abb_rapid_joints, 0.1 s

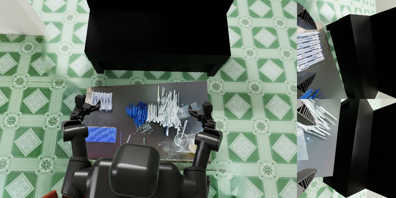R joints 8 -8 -16 -116 11 46 41, 479 -330 201, 79 23 -57, 28 -96 1, 94. L joints 9 9 19 -116 -12 46 -41, 467 342 183, 77 -21 -60, -26 -97 0, 94. Camera 80 -37 1467, 30 1 -95, 8 -100 1
T_ROB_R: MoveAbsJ [7.7,-8.2,-16.2,-116.2,10.9,45.6,40.7], vmax, fine, tool0;
T_ROB_R: g_MoveTo 94.4;
T_ROB_L: MoveAbsJ [8.8,8.5,18.5,-115.9,-12.0,45.8,-41.0], vmax, fine, tool0;
T_ROB_L: g_MoveTo 94.4;

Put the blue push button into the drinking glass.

T_ROB_R: MoveAbsJ [8.6,-10.9,-16.4,-115.8,10.4,44.1,44.0], vmax, fine, tool0;
T_ROB_R: g_MoveTo 54.9;
T_ROB_L: MoveAbsJ [9.0,9.8,17.5,-114.7,-12.0,44.3,-42.3], vmax, fine, tool0;
T_ROB_L: g_MoveTo 68.2;
